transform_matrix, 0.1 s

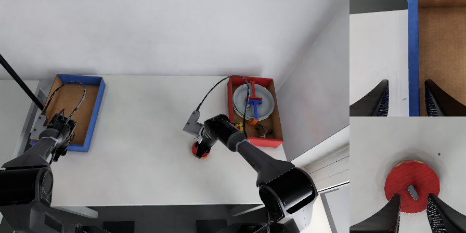R 310 -134 57, 6 3 -100, 89 -46 4, 31. L 299 406 45, 2 40 -91, 100 -6 -1, 40. Camera -3 1 850, 48 -3 -87, 1 -100 3
right matrix: 0.462 0.885 0.058 0.310 0.885 -0.464 0.030 -0.134 0.053 0.037 -0.998 0.057; gripper: 0.031
left matrix: 0.055 0.998 0.018 0.299 0.913 -0.058 0.404 0.406 0.404 -0.006 -0.915 0.045; gripper: 0.040

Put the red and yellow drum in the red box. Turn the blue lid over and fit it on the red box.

right matrix: 0.318 0.947 0.044 0.312 0.947 -0.320 0.037 -0.131 0.049 0.029 -0.998 0.055; gripper: 0.030
left matrix: 0.041 0.999 0.029 0.300 0.915 -0.049 0.402 0.411 0.402 0.011 -0.915 0.037
